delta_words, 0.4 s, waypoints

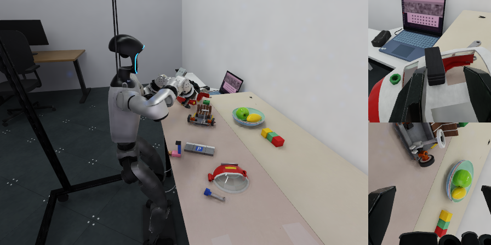R 49 376 814, 37 73 58, 52 -68 52, 81. L 34 417 1163, 70 26 66, 67 8 -74, 35. Camera 587, 0 53 85, 100 0 0

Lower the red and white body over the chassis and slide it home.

R right 0 tipaway 0 open 1 L left 5 down 14 away 8 tipnear 3 ccw 7 tipright 5 open 1
